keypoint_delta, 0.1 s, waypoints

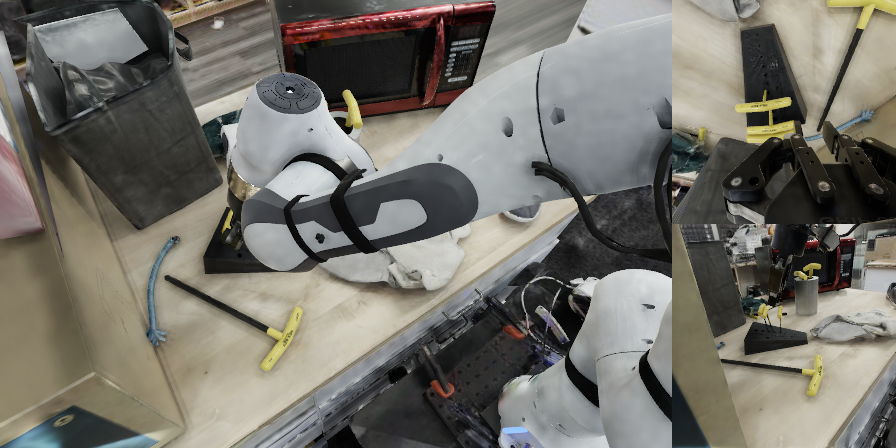R -165 600 380, -33 94 8, -35 -5 -93, 31. Camera 760, 0 83 56, 100 0 0

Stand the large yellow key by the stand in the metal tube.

R498537450497497500499499509
